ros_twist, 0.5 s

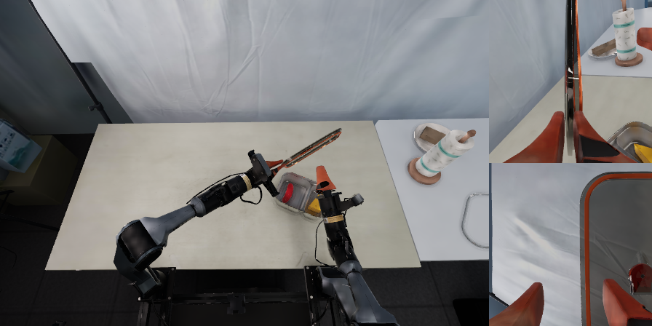R 276 -255 341, 92 18 34, 38 -28 -88, 47. L 327 -141 296, 53 -84 -16, -84 -48 -26, 7. Camera -89 -26 1020, 50 0 -86, -1 -100 -1

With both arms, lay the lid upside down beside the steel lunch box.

right_twist: {linear: {x: 0.060, y: 0.014, z: 0.015}, angular: {x: 0.03, y: -0.01, z: 0.01}}
right_gripper: {position: 0.032}
left_twist: {linear: {x: 0.000, y: -0.001, z: 0.000}, angular: {x: 0.00, y: 0.00, z: 0.00}}
left_gripper: {position: 0.000}
